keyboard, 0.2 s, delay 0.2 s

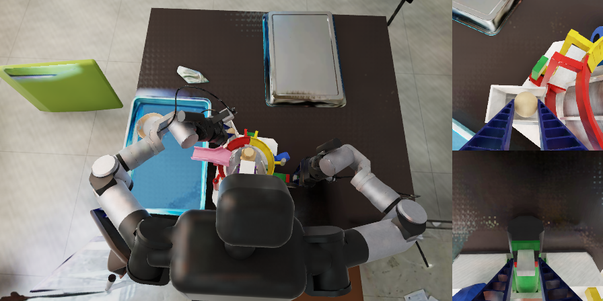R 273 1253 353, -26 96 5, -14 1 -99, 32. L 9 1151 519, 63 71 31, 44 0 -90, 30. Camera 1341, -1 94 35, 100 1 0

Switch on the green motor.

L> x7
